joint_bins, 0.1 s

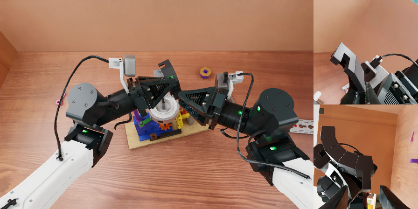R joints 18 74 43 30 -50 84, 314 -17 323, 39 92 -2, 9 -5 -99, 33. L joints -17 80 45 45 48 -44, 339 21 354, 42 -90 12, -76 -27 58, 6. Camera 54 8 754, 49 8 -87, 5 -100 -6

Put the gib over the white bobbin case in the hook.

129 129 129 128 129 128 92 128 128 128 128 128 128 0
